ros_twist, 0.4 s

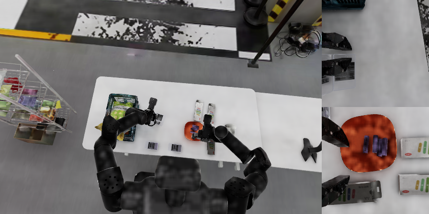R 379 -209 46, 5 -1 -100, -15 -99 0, 67. L 546 140 29, 41 -11 -90, -23 -97 1, 19. Camera 36 59 1457, 37 2 -93, 8 -100 1

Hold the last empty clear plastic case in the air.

right_twist: {linear: {x: 0.059, y: 0.089, z: 0.002}, angular: {x: 0.01, y: 0.11, z: -0.11}}
right_gripper: {position: 0.062}
left_twist: {linear: {x: -0.001, y: 0.000, z: -0.011}, angular: {x: 0.01, y: 0.01, z: 0.01}}
left_gripper: {position: 0.000}
